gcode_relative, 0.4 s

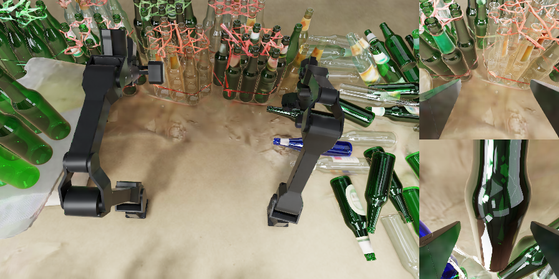R 387 -365 50, 5 -36 -93, 97 -19 12, 86. L 354 234 281, 75 1 -67, 2 -100 0, 85. Camera -174 -3 853, 47 1 -88, 5 -100 2

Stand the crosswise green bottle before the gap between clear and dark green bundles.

T1 G91 G1 X2.1 Y-1.0 Z-15.9
